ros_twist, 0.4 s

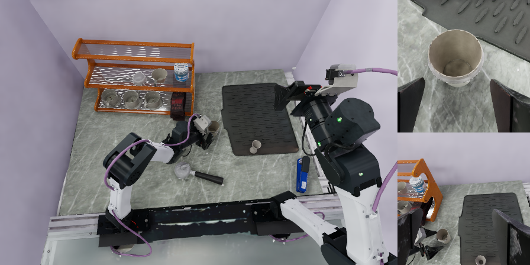R 257 -260 486, 100 6 -4, 5 -98 -17, 87. L 362 -56 47, 54 -78 -32, -82 -57 0, 81. Camera -100 17 957, 45 -3 -89, -7 -100 0

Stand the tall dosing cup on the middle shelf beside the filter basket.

right_twist: {linear: {x: 0.000, y: 0.000, z: 0.000}, angular: {x: 0.00, y: 0.00, z: 0.00}}
right_gripper: {position: 0.087}
left_twist: {linear: {x: 0.031, y: -0.043, z: -0.032}, angular: {x: -0.01, y: -0.02, z: 0.01}}
left_gripper: {position: 0.080}
